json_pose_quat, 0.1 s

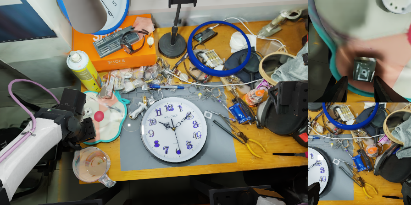R 277 -331 311, 48 0 -88, -1 -100 -1, 90. L 253 231 26, -2 2 -100, 26 -97 -2, 29. Camera 146 -1 760, 27 -2 -96, -8 -100 0
{"right": {"position": [0.277, -0.331, 0.311], "rotation": [0.004, -0.968, 0.006, -0.249], "gripper": 0.090}, "left": {"position": [0.253, 0.231, 0.026], "rotation": [0.010, -0.992, -0.129, 0.008], "gripper": 0.029}}

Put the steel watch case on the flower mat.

{"left": {"position": [0.256, 0.229, 0.070], "rotation": [0.007, -0.992, -0.129, 0.000]}}
